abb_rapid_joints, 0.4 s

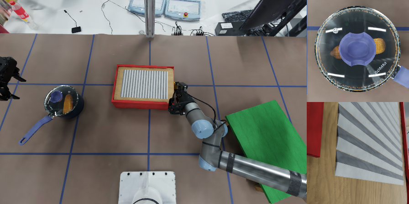R joints 21 -66 80 -27 49 -31, 553 -162 71, 86 22 -45, 47 -2 88, 46. L joints -66 -91 -119 -84 -131 56, 456 530 238, 0 0 -100, -100 0 0, 76. Camera 188 -20 788, 36 -1 -93, 0 -100 1
T_ROB_R: MoveAbsJ [20.6,-65.6,79.6,-27.4,49.3,-30.5], vmax, fine, tool0;
T_ROB_R: g_MoveTo 45.9;
T_ROB_L: MoveAbsJ [-65.6,-91.2,-118.5,-84.3,-131.0,56.4], vmax, fine, tool0;
T_ROB_L: g_MoveTo 76.2;

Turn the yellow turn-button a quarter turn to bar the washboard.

T_ROB_R: MoveAbsJ [23.0,-66.6,84.3,-35.0,58.2,-26.8], vmax, fine, tool0;
T_ROB_R: g_MoveTo 45.8;
T_ROB_L: g_MoveTo 76.3;
